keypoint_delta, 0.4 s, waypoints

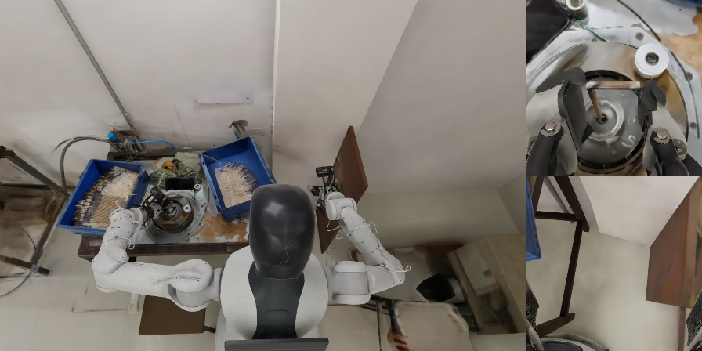R 273 1105 629, -12 60 79, 99 0 15, 120. L -450 1248 590, 59 56 58, 70 0 -71, 37. Camera 1395, 1 85 52, 100 -1 0

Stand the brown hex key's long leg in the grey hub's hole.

L498511500499500501508500494
